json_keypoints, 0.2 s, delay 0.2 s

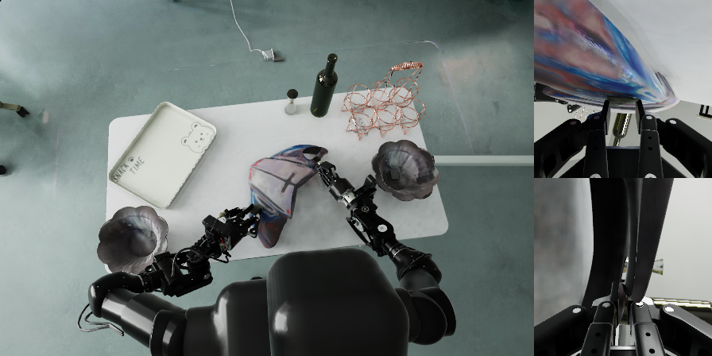R 479 -148 66, 86 47 -20, 19 6 98, 10. L 318 82 82, 64 -64 -43, 58 77 -27, 33. Camera 74 49 1166, 31 -1 -95, -8 -100 -1
{"right": {"points": [375.1, -203.7, 89.1, 475.7, -148.6, 50.9, 481.4, -146.9, 80.2]}, "left": {"points": [240.5, 157.8, 134.1, 332.7, 101.8, 75.3, 302.4, 61.4, 89.7]}}

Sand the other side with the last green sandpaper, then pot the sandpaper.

{"right": {"points": [371.9, -204.7, 83.3, 472.5, -149.5, 46.9, 476.8, -148.1, 66.4]}, "left": {"points": [234.4, 143.0, 142.3, 312.0, 69.4, 87.0, 299.0, 54.9, 91.5]}}
